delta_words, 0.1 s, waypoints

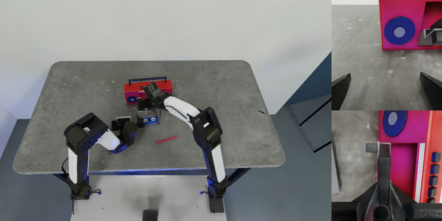R -60 873 646, -26 78 57, -12 -61 78, 12. L -179 930 573, -13 35 93, 99 1 13, 87. Camera 981, 2 83 56, 100 -3 0

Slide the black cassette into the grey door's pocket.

R away 3 tipaway 0 close 12 L up 1 away 1 tipaway 0 open 1
